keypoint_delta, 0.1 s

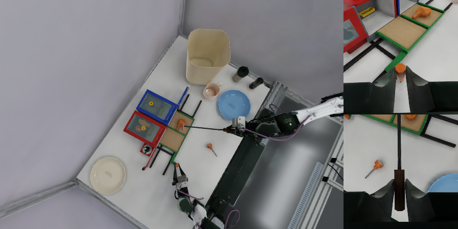R 293 823 70, -82 57 4, 8 6 99, 18. L 28 923 -119, -22 13 97, 98 0 22, 16. Camera 986, 0 98 18, 100 0 0

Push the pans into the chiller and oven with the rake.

R505505538514504464499500428 L501501495488504497502504499
